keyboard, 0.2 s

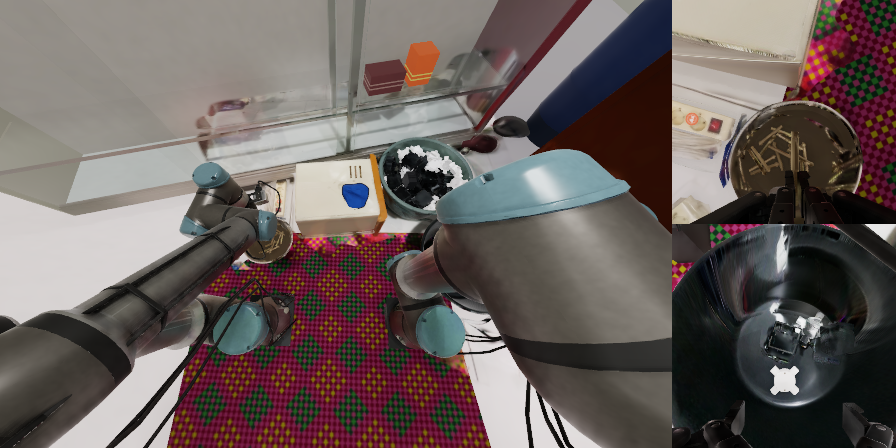R 582 653 151, 0 100 -1, 10 1 100, 87. L -313 702 293, 4 100 -1, 31 -2 -95, 7. Camera 747, -1 93 38, 100 1 0

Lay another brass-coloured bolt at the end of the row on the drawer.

L> d3 r15 w1 e6 l1 x6
